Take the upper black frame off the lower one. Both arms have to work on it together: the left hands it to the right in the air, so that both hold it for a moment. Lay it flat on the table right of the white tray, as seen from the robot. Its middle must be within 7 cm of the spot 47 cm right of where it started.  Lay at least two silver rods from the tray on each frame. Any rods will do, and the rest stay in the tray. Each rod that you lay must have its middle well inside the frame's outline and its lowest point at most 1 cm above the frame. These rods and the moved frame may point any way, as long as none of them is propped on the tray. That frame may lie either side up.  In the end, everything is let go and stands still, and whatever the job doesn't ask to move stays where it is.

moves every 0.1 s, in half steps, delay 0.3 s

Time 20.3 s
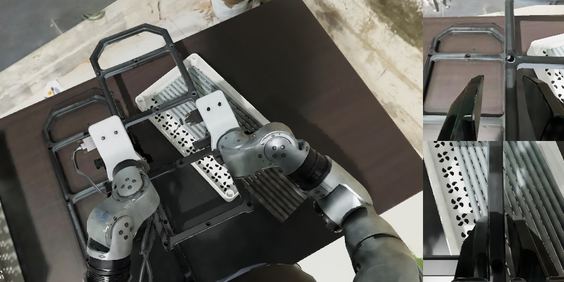C570 R498663313476579556591499541014e549633272 L454652304463557573590503543036e461638229

R553494514501496498490 L475500426509498505500
R568492517501496498490 L476500424510498503500
R574492518502496496490 L477500427510498503500
R569488518501494498490e549486492 L477496432510498503500
R573488520501494498490e550484490 L476498433510498503500
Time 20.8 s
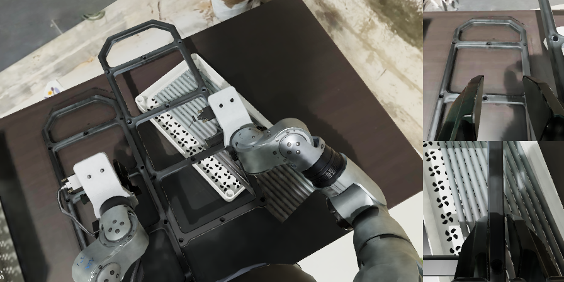C570 R507662315477578558590495542014e556632272 L449653288460554574589504545036e458642214

R582488525502496496490 L472498432511498506500
R561488521 L478496452509498505500
R560488520504498497490 L475492453509496505500
R567490519504496497490 L473498443507496504500
R589488528505498494490 L468504427505494507500
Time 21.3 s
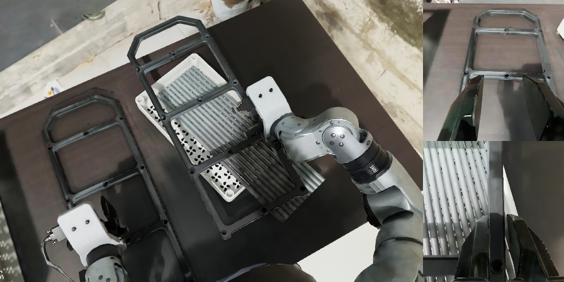C570 R521661319476579557589493546014e567628271 L445655274459550577589502546036e457642196

R557490521 L475496453508496506500
R558488523504500497490 L477492458508498506500
R568488524504500497490 L476498451505498507500
R593486530505500494490 L472504436505496507500
R561486525 L477498457505496507500
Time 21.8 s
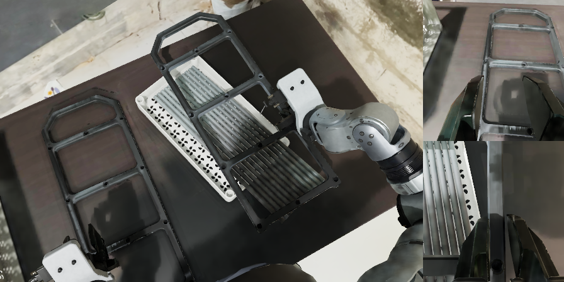C570 R534660321475579556586492550014e576622268 L441655263457545578588500548036e460638181

R562484528506500497490 L480494469505498507500e509472469
R571484528506500497490 L485502472e504474475
R593484530506500492490 L485508463498498504500
R564484524506500497490 L487506473
R565480527508500497490 L489504483
